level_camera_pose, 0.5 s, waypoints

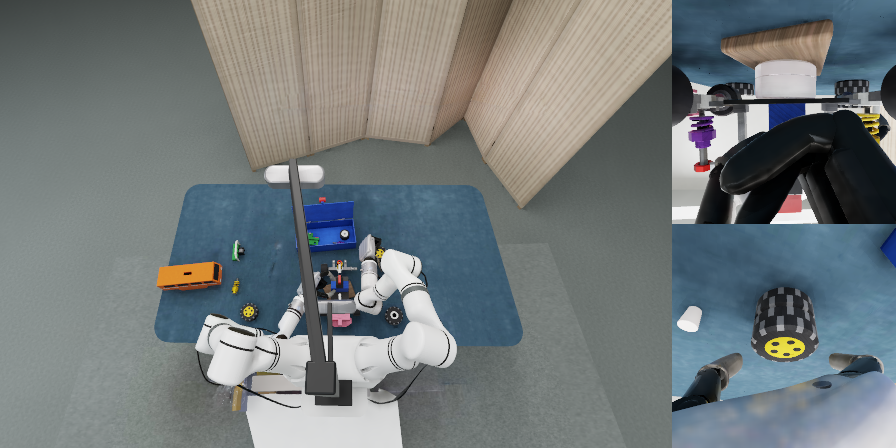R 165 1213 530, 53 82 21, -37 0 93, 82, tips -4 75 143, -13 146 153, -14 79 81, -30 80 71, -46 83 61. L -21 1209 382, 95 30 3, -3 0 100, 30, tips 0 91 123, 20 120 148, 18 80 81, 34 81 71, 54 79 71. Camera 1288, -1 88 48, 100 1 0
R541803383553582521463500593082t500500500i500500500m500500500r500500500l500500500 L495802346595530503497500600030t500500500i500500500m500500500r500500500l500500500

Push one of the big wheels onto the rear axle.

R541809383553582521463500593088 L494803346595531503496500600000i500499500
